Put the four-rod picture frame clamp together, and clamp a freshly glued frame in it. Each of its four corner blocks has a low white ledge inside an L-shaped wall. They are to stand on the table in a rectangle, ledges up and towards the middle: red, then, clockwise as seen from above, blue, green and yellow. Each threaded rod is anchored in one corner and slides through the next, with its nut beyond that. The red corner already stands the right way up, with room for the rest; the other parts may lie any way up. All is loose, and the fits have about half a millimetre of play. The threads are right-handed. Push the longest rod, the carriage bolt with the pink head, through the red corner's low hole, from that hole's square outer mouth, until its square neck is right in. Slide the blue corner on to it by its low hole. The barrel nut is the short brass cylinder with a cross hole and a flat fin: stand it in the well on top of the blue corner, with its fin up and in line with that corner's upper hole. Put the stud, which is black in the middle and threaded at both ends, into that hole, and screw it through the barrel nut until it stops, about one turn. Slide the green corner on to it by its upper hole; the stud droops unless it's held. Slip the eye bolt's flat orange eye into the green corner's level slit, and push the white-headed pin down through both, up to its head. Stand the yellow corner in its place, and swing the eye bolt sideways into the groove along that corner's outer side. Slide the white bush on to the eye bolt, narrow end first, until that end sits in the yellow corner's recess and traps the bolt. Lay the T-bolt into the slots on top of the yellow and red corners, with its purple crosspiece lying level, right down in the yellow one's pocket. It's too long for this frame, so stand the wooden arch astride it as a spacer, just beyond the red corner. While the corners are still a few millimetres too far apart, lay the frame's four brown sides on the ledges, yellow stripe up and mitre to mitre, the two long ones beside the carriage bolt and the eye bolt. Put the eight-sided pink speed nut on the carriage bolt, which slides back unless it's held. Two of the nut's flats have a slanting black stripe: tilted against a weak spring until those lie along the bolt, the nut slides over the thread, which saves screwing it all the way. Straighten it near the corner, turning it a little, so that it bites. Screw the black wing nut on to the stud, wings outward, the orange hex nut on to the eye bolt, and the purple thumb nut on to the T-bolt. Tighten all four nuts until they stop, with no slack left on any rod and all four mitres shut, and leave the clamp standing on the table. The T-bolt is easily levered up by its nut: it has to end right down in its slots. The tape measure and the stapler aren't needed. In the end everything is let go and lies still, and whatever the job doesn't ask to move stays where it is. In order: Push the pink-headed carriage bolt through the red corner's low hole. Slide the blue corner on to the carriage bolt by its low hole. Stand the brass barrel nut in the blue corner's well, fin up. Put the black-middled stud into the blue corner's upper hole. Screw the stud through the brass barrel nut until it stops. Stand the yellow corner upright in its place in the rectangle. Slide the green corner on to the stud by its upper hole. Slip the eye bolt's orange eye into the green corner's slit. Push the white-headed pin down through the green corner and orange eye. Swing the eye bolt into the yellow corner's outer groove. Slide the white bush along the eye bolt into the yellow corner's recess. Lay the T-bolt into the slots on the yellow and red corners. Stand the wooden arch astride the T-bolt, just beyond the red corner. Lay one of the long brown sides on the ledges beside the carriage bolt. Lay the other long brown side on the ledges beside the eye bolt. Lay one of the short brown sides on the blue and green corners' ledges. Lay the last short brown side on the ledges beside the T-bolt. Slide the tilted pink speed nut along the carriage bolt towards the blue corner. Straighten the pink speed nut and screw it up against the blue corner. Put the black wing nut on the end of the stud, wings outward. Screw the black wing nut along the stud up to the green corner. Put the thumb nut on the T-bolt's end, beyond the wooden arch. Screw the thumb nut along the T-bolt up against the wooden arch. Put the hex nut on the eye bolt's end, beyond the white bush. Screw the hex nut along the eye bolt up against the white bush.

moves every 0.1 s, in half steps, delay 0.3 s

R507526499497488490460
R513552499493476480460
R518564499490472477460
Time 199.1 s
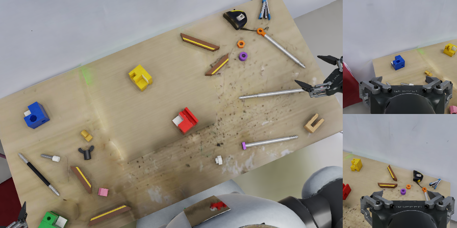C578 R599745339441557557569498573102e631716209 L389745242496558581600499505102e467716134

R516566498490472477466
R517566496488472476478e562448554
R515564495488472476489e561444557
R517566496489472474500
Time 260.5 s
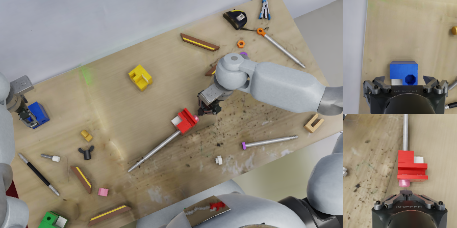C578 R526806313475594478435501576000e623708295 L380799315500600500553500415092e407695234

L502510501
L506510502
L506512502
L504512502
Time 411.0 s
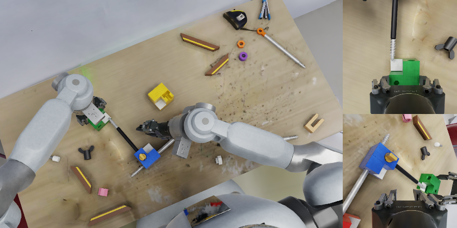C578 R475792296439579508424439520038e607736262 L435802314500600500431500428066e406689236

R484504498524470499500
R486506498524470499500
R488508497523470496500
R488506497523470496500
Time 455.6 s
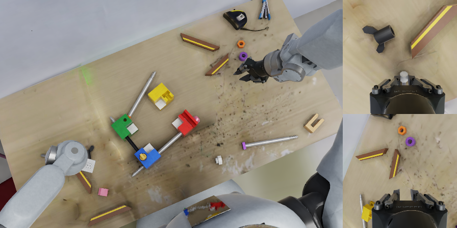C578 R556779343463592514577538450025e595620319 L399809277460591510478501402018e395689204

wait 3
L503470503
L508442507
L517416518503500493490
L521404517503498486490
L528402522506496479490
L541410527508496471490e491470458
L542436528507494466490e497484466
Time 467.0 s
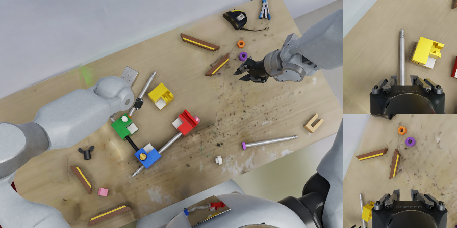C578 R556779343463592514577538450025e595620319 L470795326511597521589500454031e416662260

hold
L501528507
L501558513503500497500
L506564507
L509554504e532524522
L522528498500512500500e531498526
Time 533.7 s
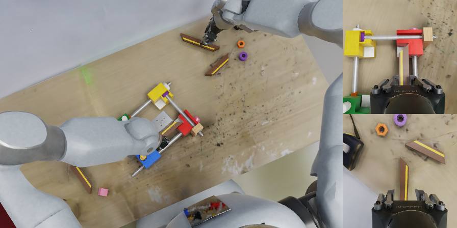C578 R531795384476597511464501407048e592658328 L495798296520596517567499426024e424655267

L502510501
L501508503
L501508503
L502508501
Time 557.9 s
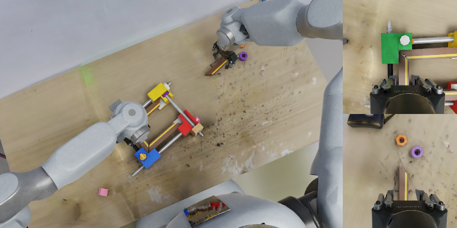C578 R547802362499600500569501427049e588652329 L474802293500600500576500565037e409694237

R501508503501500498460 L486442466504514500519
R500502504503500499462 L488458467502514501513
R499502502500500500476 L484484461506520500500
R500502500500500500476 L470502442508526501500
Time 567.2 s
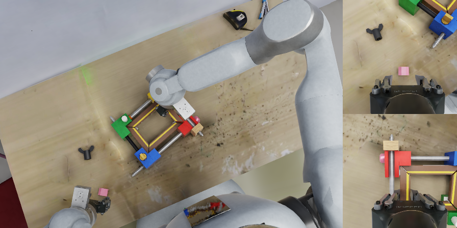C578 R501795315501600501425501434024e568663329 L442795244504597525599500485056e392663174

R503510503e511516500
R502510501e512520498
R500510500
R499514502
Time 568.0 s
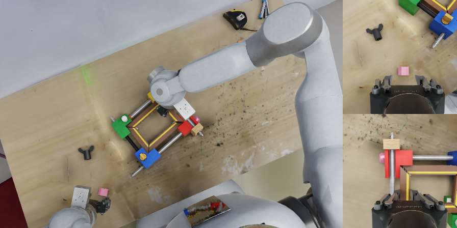C578 R501798315501600501425501434024e569667329 L442795244504597525599500485056e392663174

R499510502e508518497
R500510500
R499510502
R497506501
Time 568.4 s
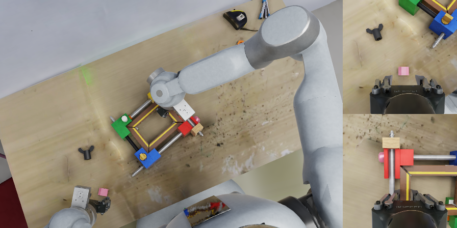C578 R501801315501600501425501434024e569669328 L442795244504597525599500485056e392663174

R497502501
hold
hold
R497500501500500500514 L498522504
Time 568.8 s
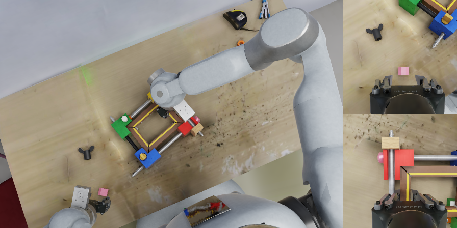C578 R501803315501600501425501434024e569671328 L442795244504597525599500485056e392663174

R499500502500500500512 L497544507
R500500500499500502510 L497550507
L496546509
R501478498 L500538511
R497460497 L501532509
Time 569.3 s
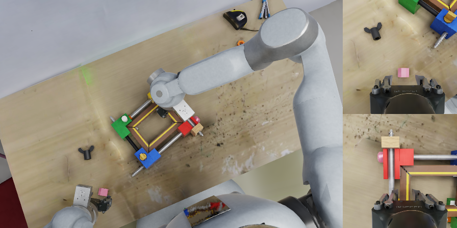C578 R501803316501600501425501434034e569671328 L442800245505597526599499485056e391666178

R493458501 L502524505
R497466501e516492502 L499514502500500500460
R502472501e517496501 L500506500500500500460
R501476498 L500502500500500500460
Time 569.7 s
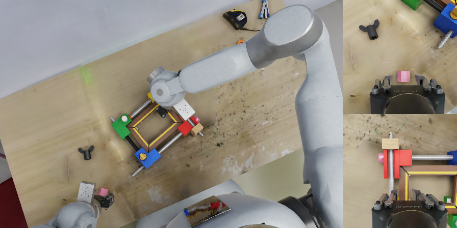C578 R500798315501600501425501434034e571669329 L443807247505597526599499485056e391670184

R503480499 L500502500500500500471
R501482503 L500502500500500500471
R502486501 L500502500500500500471
R500486500
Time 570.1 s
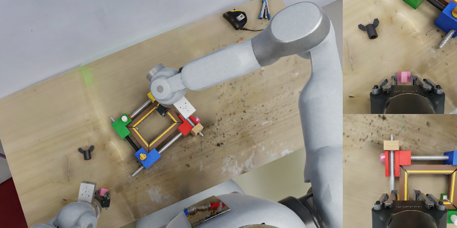C578 R501793315500600501425501434034e573667329 L443808248505597526599499485030e391671185

R500486500
R499486502
R501488503
R502494501
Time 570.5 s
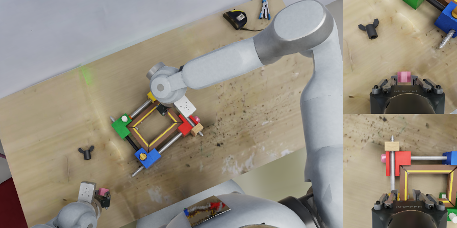C578 R501791315500600500425501434034e574666329 L443808248505597526599499485030e391671185

R502496501
hold
hold
hold
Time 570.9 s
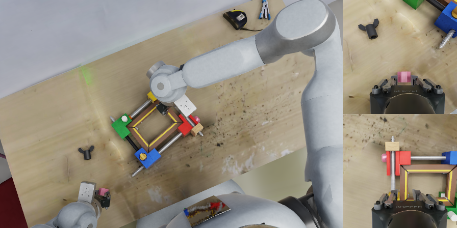C578 R501790315500600501425501434034e575665329 L443808248505597526599499485030e391671185

R509500499499514502465 L500472504
R517502496497528503465 L501442509498502499490
R515504495495518502477 L503450514
R517506496495520502500 L510470517493514495490
R520506498494532504500 L514478514482524491490
R527508498494534504500 L510488528482526491490
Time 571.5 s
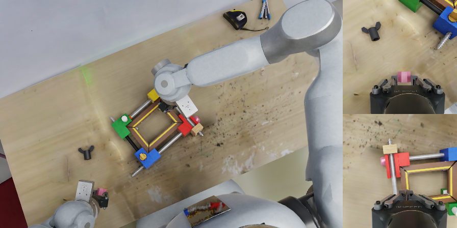C578 R503789315499600499418499443002e578665329 L443802248505597524599499484030e391668183

R525506497492534503500e553524492 L512504524482526491490
R526506495492534503500e554526490 L515512521480528490490
R525508497491536505500 L515514517480528492490e501464639
R526508495490536504500 L513514516480528492490
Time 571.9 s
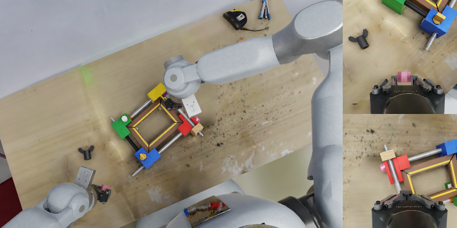C578 R506790316496600497409495459000e584666329 L446799250514598512595490471030e390668187

R525508497490534503500 L515516515480528492490
R524506499490534503500 L514516519480528492490e536484627
R524506499490534503500 L516514519480528492490e545486627
R524508499491534501500 L512514522481528494490
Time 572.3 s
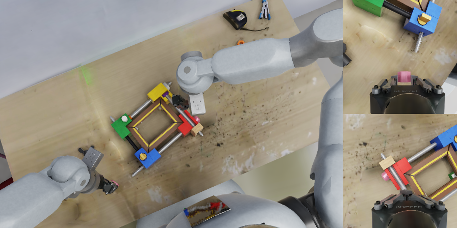C578 R511791315492599492402491485000e595671326 L452801253524597493585476454030e390663213

R525508497491534501500e545524480 L515514521480526492490
R524506499490534503500e548524477 L527510513480526492490
R525506497488536502500 L531508508481526492490e579500602
R524506499489536500500 L522504505491514496490e560486574
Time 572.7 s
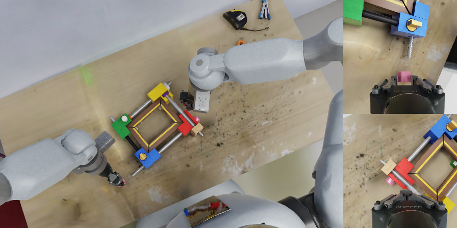C578 R517793315488598487402490514000e604673323 L459804256528591470569459440030e401662240

R524508499487534499500 L494504508
R526508500487534501500 L491502501
R526508504489534500500 Le522482524
R517506505494520498500 Le530476532
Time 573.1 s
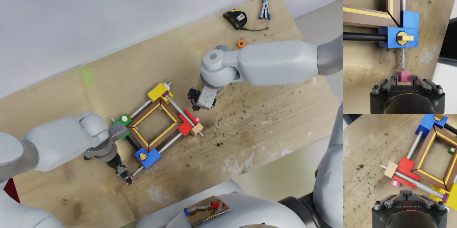C578 R521794315483597483409491540000e612676319 L464805257527586457559450436030e413662257

R512506503494516500500 L495498502
R514504502494520500500e522514483 L496498500
R520508504494520498500e525514482 Le522486520
R511504500494514500500 Le527482524
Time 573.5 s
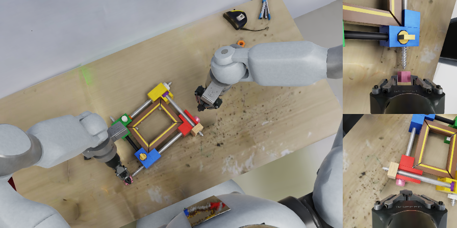C578 R525794315480596479418495557000e618677316 L464806257527586457559450436030e417659261

R508504501496512500500
R512504503496514498500
R513504501494514498500
R511504500494514500500 Le516492513
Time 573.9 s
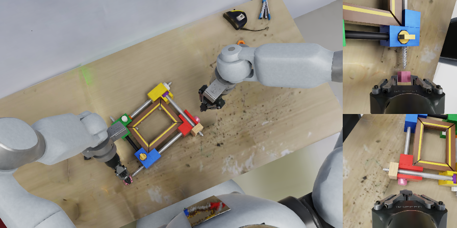C578 R527795315478595478424498565000e621679314 L464805257527586457559450436030e420657264

R509504504496512500500 Le518492514
R507504503498506499500
R503502503
hold
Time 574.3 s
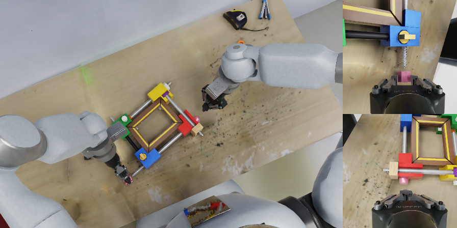C578 R529795315476594476432501573000e623679312 L464805257527586457559450436030e421656265

hold
R498522495
R495538491
R495538487
R494530489
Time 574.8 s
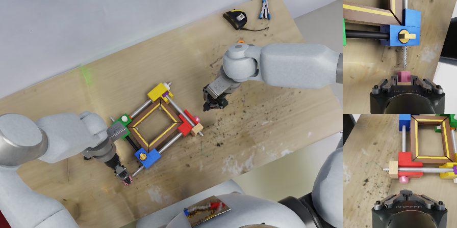C578 R529796315475594476433501574000e623679312 L464805257527586457559450436030e422655266

R493526491
R495522491
R494518493
R493514495
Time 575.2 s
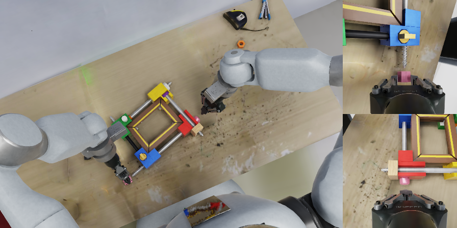C578 R528802313475594476433501574000e621683312 L464805257527586457559450436030e422655266

R497510497
R495506496
R492504493
R490502492
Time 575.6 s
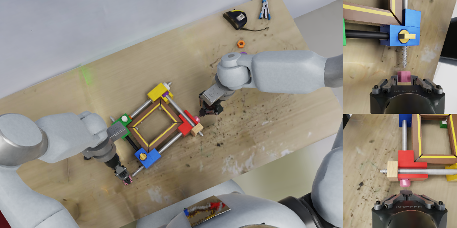C578 R527805312475594476433501574000e619684313 L464805257527586457559450436030e422655266

R491502490
R493502491e500510496
R494500493e502510494
R496500494
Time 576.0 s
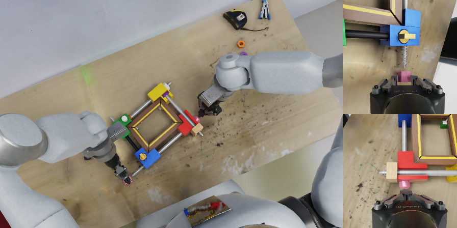C578 R526806312476594476433501575000e618685313 L464805257527586457559450436030e422655266

R498500495
R498500495
R498500495
R498500495
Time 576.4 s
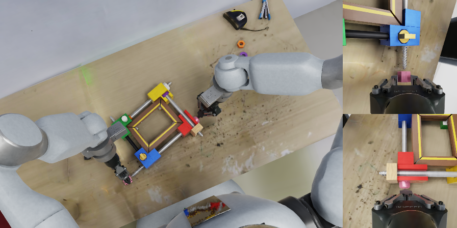C578 R525806311476594477433501574000e618686312 L464805257527586457559450436030e422655266

R498500495
R499498497
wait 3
L503500503
L507500505
L508500507
L506500507
L506502507
L508502507
L508502506
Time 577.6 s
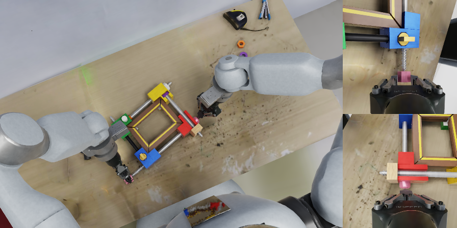C578 R525806311476594476433501574000e618686312 L465805258527586457559450436030e423655266

L507500505
L507502505e513502510
L508504506e513502510
L507504505
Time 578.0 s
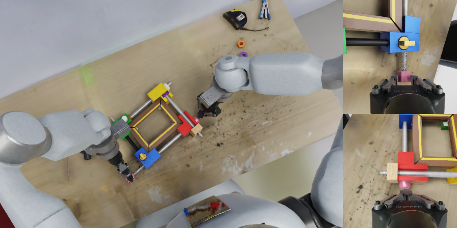C578 R525806311476594476433501574000e618686312 L466805259527586457559450436030e424656267

L505504504
L506502507
L508500507
L505500504
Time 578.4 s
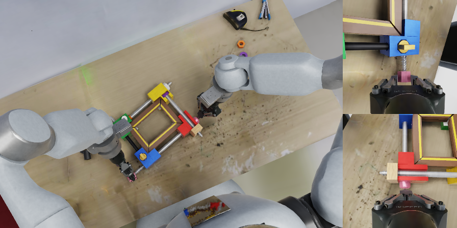C578 R525806311476594476433501574000e618686312 L467806260527586457559450436030e426656268

hold
hold
hold
L505500504498500499504
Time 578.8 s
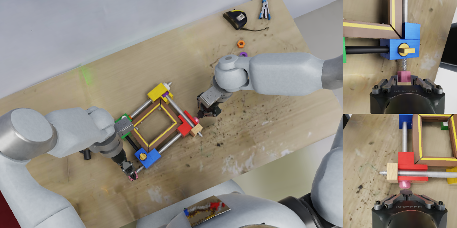C578 R525806311476594476433501574000e618686312 L468806261527586457559450436030e426656269

L508500507
L509500510
L509500510
L513500512
L514500514
L514500514
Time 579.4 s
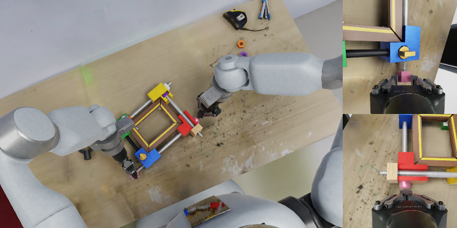C578 R525806311476594476433501574000e618686312 L470806262527586456559450437030e427657269

L514500514
L513500512
L509500510
L507500509
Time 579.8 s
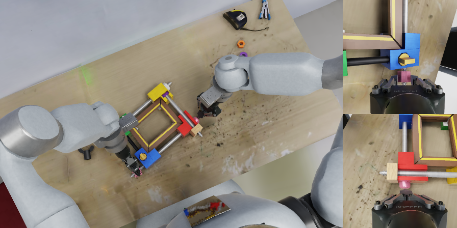C578 R525806311476594476433501574000e618686312 L472806264527586456559450437030e429658270

L509500510
L510500508
L510500508
L506500507
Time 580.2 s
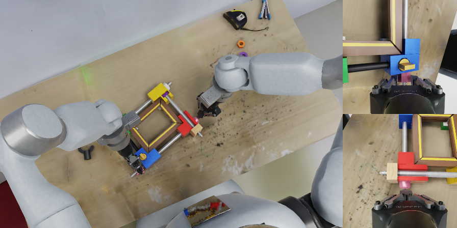C578 R525806311476594476433501574000e618686312 L474806265527586456559450437030e430658271

L505500504
L503500503
L503500503
L503500503
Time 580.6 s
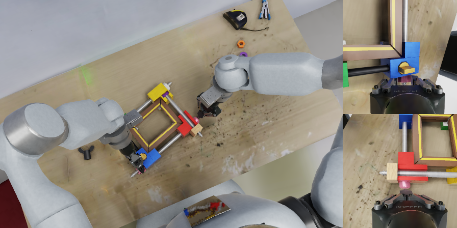C578 R525806311476594476433501574000e618686312 L475806266527586456559450437030e431658272

L503500503
L503500503
L503500503502498501490
L503500503502498501504
L503500503
L503500503
L503500503501500498490
L503500503
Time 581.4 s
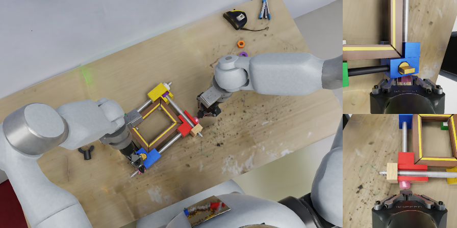C578 R525806311476594476433501574000e618686312 L475806266526586457559450437030e431658272

L503500503501500498504
L503500503
L503500503
L507496494508498501500
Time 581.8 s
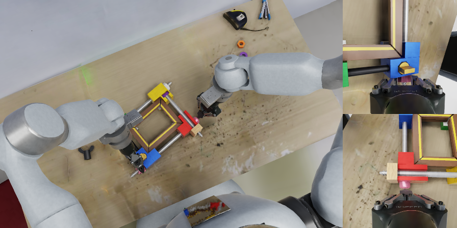C578 R525806311476594476433501574000e618686312 L475806266526586456559450437030e431658272

L511494485516498502500
L511492483511498500500
L511492483516496502500
L508498486529494508500
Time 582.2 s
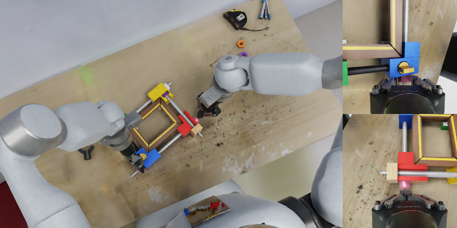C578 R525806311476594476433501574000e618686312 L475806266526588461561454435030e429657270

L508496481532496507490
L506496481532496507504
L506496481532498507500
L505498478532498507490
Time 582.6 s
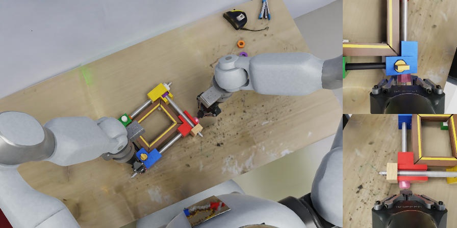C578 R525806311476594476433501574000e618686312 L476806267523595480565470430030e423653266

L502500479532500507504
L502502479532500507500e472538473
L501504483530500510500e480548479
L501504483527502513500
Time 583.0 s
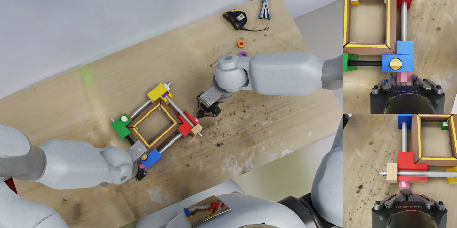C578 R525806311476594476433501574000e618686312 L476806268517598507568493427030e417654261

L499504487523502518500
L496504488521502522500
L495504491513502516500
L494502493505502509490e502526496
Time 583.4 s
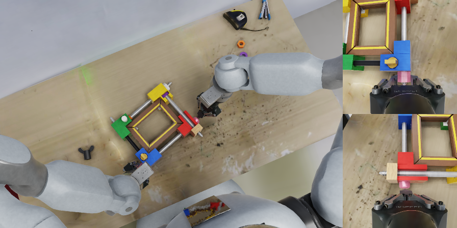C578 R525806311476594476433501574000e618686312 L476806268510595529568515428030e414661258

L490502498505500509490e499522493
L490502498504500506504
L493502495
L493502495
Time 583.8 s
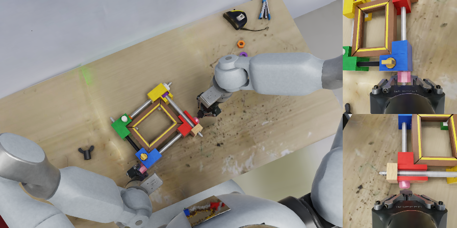C578 R525806311476594476433501574000e618686312 L476806269500591541565531430030e417670260

L493502495
L493502495
L493502495
L493502495
L493502495
L495502496
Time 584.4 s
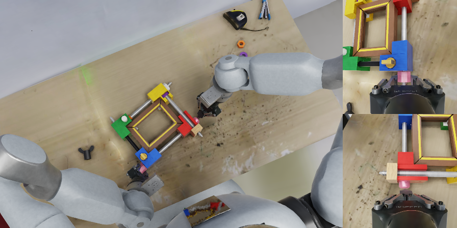C578 R525806311476594476433501574000e618686312 L475806269499591542564533431030e417672259

L495502496
L497502497
L497502497
L497502497
L497502497
L497502497
L497502497
L497502497
L497502497
R503488503 L497502497499500502514
R507476509 L497502497499500502513
R508462516 L506498502501500498509
R507460514 L508496506
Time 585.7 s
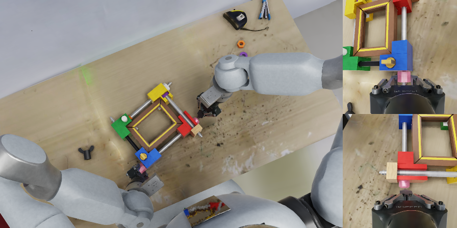C578 R525806311476594476433502574000e619686312 L475806268498591542564534431031e417672259

R506464511 L508496506
R506478507 L508496506
R506482507 L508496506
R506482507 L507498503
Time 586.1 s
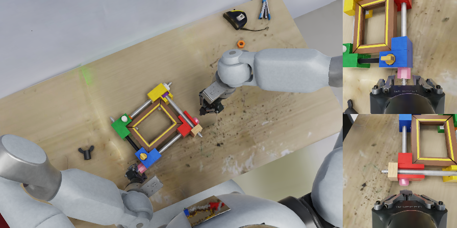C578 R527799312476594476433502574000e621683312 L474806268497591542564534431042e417672259

R505482509 L506498502
R504486506
R504488506
R504488506
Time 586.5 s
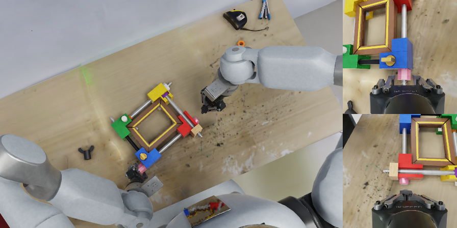C578 R528796313476594476433502574000e623681312 L474806268498591542564534431042e417672259

R504488506e509502493
R505488504e509502493
R504494502
hold
